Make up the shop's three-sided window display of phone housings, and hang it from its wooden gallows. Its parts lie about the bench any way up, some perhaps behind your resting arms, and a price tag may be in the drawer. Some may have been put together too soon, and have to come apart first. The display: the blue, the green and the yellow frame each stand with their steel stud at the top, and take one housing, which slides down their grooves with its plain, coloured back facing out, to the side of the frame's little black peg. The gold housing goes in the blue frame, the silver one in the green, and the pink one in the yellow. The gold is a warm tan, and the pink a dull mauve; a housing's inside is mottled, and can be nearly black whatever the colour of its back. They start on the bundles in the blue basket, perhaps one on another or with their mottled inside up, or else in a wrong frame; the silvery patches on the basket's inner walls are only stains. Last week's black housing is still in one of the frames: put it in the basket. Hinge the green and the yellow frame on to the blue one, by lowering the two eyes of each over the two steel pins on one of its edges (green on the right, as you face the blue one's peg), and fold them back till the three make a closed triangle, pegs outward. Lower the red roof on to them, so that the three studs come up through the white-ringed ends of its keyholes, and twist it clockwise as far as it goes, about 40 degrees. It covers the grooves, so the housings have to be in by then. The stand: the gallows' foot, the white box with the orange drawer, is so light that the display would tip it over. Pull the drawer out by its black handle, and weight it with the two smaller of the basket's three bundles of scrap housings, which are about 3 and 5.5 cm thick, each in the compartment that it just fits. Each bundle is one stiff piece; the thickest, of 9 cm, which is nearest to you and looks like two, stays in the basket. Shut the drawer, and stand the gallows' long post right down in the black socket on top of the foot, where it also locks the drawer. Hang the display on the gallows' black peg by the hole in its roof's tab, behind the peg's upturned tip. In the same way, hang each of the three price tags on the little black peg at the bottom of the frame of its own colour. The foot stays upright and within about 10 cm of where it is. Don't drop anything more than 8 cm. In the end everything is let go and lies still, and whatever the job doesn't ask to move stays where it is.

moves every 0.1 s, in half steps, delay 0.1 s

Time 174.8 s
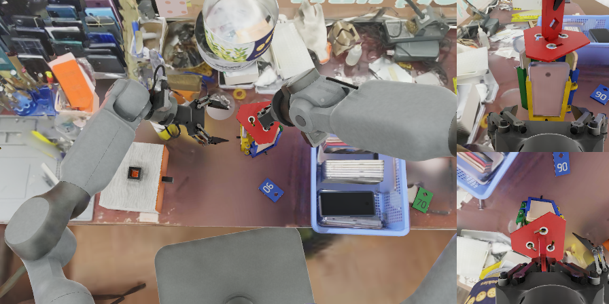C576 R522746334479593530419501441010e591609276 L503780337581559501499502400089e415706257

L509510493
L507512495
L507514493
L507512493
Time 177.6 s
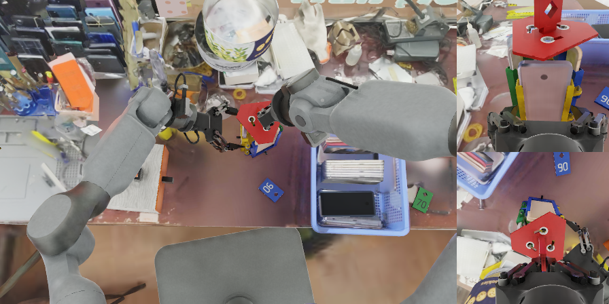C576 R522746334479593530419501441010e591609276 L513788335581559500498502400089e422710259

L500500500500498500460
L500500500500498500460
L498500498500500500460
L498500500500500500460
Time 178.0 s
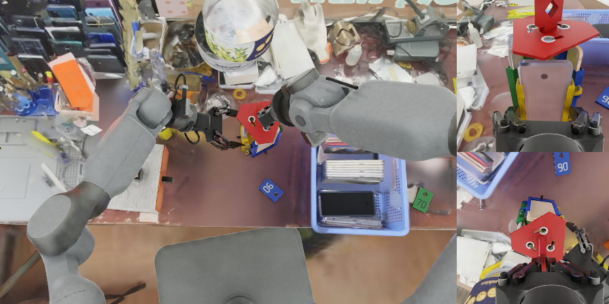C576 R522746334479593530419501441010e591609276 L514789335581559501499503400079e422710259

L498500500500500500460
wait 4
L500500500500502500490
L500500500500506500490
L502500502500506502490
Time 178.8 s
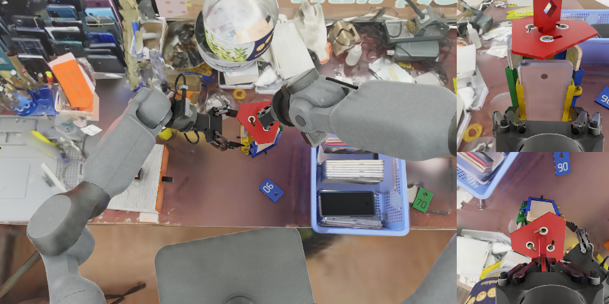C576 R522746334479593530419501441010e591609276 L514789335581559500498503400079e423710259

L502500502500506502490
hold
hold
hold
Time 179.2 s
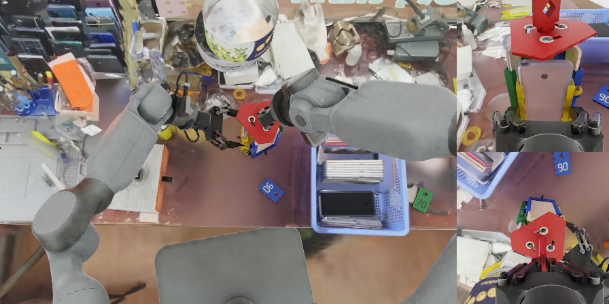C576 R522746334479593530419501441010e591609276 L514789335581559497494503400079e425710261

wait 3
R500502502
R499502504
R499504504
R498504504
R498506502
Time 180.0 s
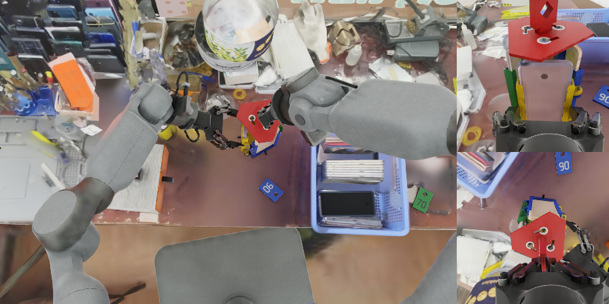C576 R522747335480593530419501442010e591610277 L514789335580559497494503400079e425709261

R498508500
R498508498
R500508498
R500504498
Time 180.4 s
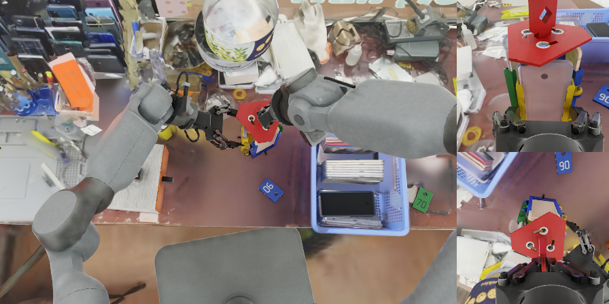C576 R522748335480593530419501441010e590610277 L514789335580559497494503400079e425709261

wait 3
R500500498
R500498498
hold
R500502498
R500504498
R500506498
R500504498
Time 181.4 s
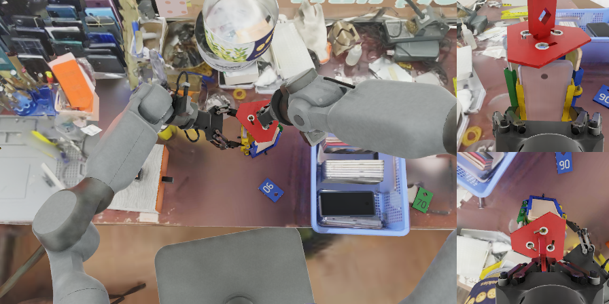C576 R521748335479593530419501441010e590610278 L514789335580559497494503400079e425709261

R500504498
R501504496
R502504496
R502504498
R500504498
R501504496
R501504496
R502504496
R502504496
R500504498
R500504498
R502504496
R500498498
R500490502502500500491
R500492500500500500491
R502494496498500500491
R502498496
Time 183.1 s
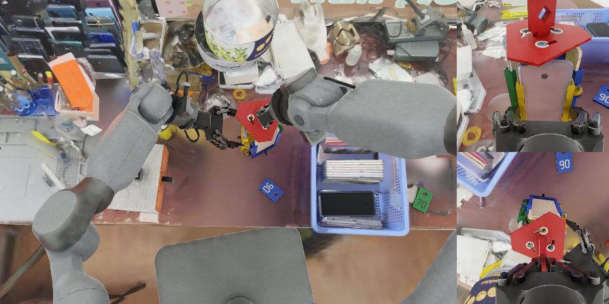C576 R521747335479593530419501441010e590610277 L514789335580559497494503400079e425709261

hold
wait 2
R500498498
R501500496
R500502498
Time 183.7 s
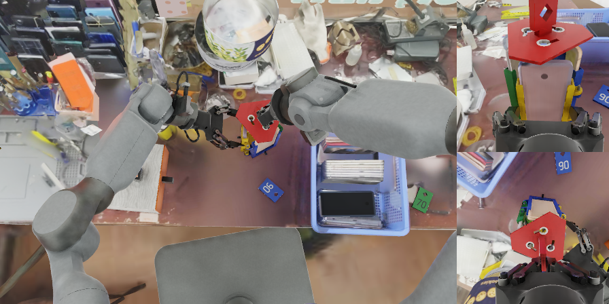C576 R521747335479593530419501441010e591610277 L514789335580559497494503400079e425709261

R500506498
R500506498
R502508498
R502508498
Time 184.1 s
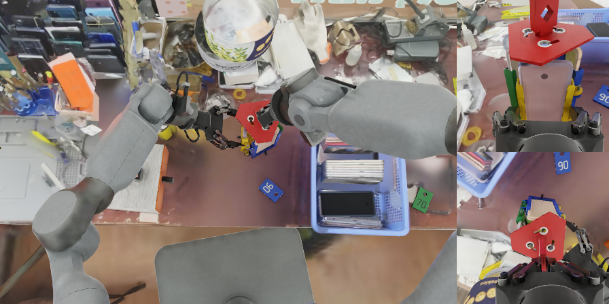C576 R521747335479593530419501441010e591610277 L514789335580559497494503400079e425709261

R502510498
R502508500
R502504500
hold
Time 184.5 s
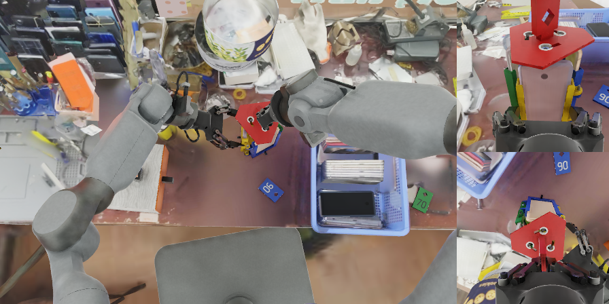C576 R521748335479593530419500441010e590611278 L514789335580559497494503400079e425709261

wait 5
R502502500
R504498501
R504500501
R502504500
R500504500
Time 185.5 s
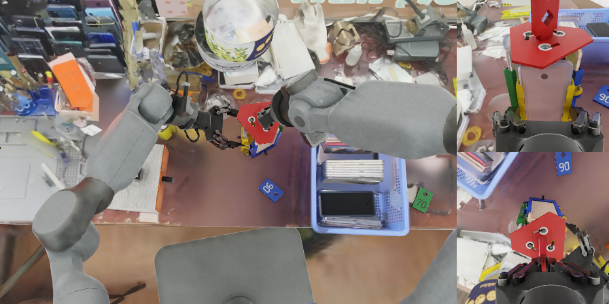C576 R522749335480593530419501441010e590611278 L514789335580559497494503400079e425709261

R500506500
R500504500
hold
hold
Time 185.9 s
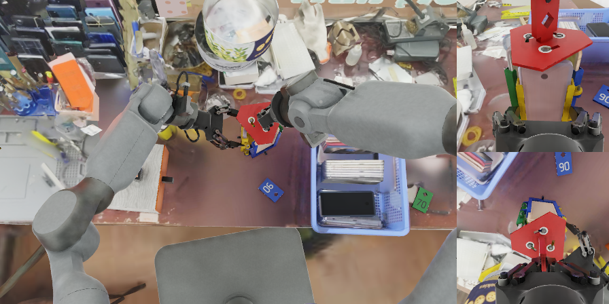C576 R522749335479593530419501441010e590611278 L514789335580559497494503400079e425709261

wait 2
R500502500
R500506500
R500506500498500500491
R500506500
hold
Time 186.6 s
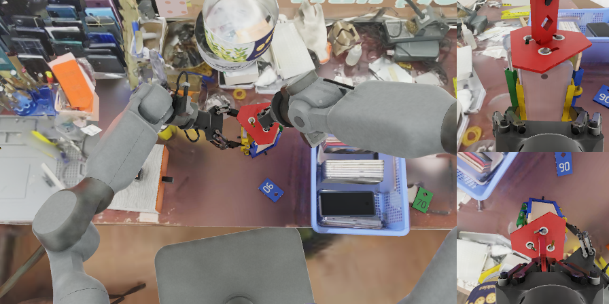C576 R522750335480593529419501441010e590612278 L514789335580559497494503400079e425709261

hold
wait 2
R498500500500506500491
R496500501500512500491
R496500499500516500491
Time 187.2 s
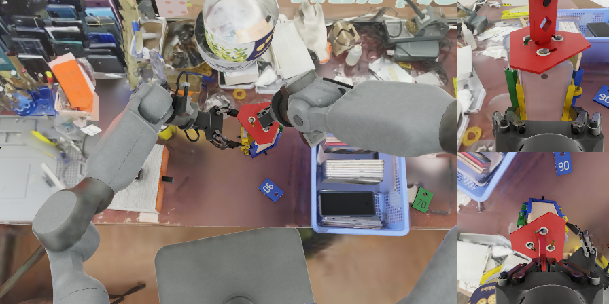C576 R522750335480593530417500444010e589612279 L514789335580559497494503400079e425709261

R498500500502520500491
R498500498500522500491
R499500496500522500491
R498500498500522498491
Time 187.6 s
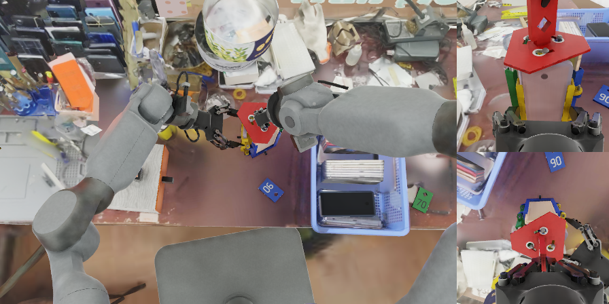C576 R522750336485593533409500458010e587612279 L514789335580559497494503400079e425709261

R499500496500522498490
R498500498500522500491
R498500498500524500491
R498500498500528500491
